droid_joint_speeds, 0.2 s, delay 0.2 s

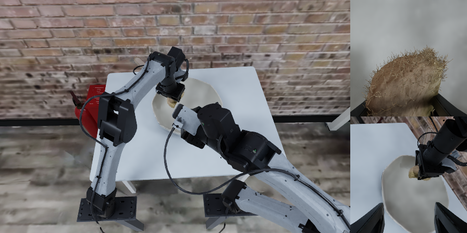R joints 47 43 55 -44 14 -28, 202 -70 279, 73 44 -52, 68 -53 51, 54. L joints -31 130 124 -71 2 1, 420 -26 116, 17 -13 -98, -53 -85 2, 49. Camera -138 -33 829, 54 0 -84, -3 -100 -2

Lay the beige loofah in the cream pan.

[0.00, 0.00, 0.00, 0.00, 0.00, 0.00, 0.44, -0.16, 0.20, 0.00, 0.14, -0.03, -0.11, 0.75]
